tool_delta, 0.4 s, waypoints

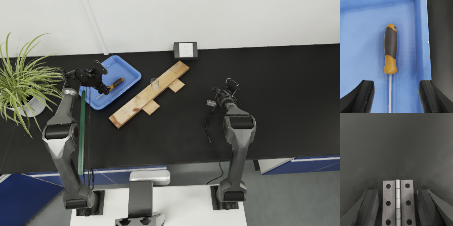R 321 953 604, 39 77 50, 77 3 -64, 32. L -337 839 614, 21 85 49, 70 22 -68, 46. Camera 968, 0 88 47, 100 0 0

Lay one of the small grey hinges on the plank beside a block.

R494473425510494483490 L500500500500500500501
